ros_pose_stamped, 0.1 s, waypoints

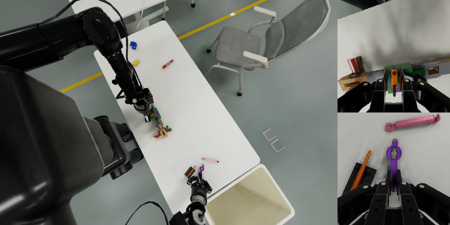R 358 -374 19, 44 31 -84, 66 -75 6, 11. L 252 56 89, -1 -16 -99, 20 97 -16, 23. Camera 280 -142 846, 11 21 -97, 89 -46 0
right_pose: {position: {x: 0.3579, y: -0.3739, z: 0.0187}, orientation: {x: -0.894, y: -0.347, z: -0.274, w: 0.070}}
right_gripper: {position: 0.0107}
left_pose: {position: {x: 0.2520, y: 0.0562, z: 0.0893}, orientation: {x: 0.100, y: 0.992, z: -0.082, w: 0.005}}
left_gripper: {position: 0.0229}

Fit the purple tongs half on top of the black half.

right_pose: {position: {x: 0.3571, y: -0.3744, z: 0.0180}, orientation: {x: -0.895, y: -0.347, z: -0.272, w: 0.069}}
right_gripper: {position: 0.0000}
left_pose: {position: {x: 0.2531, y: 0.0587, z: 0.1035}, orientation: {x: 0.100, y: 0.992, z: -0.081, w: 0.007}}
left_gripper: {position: 0.0231}
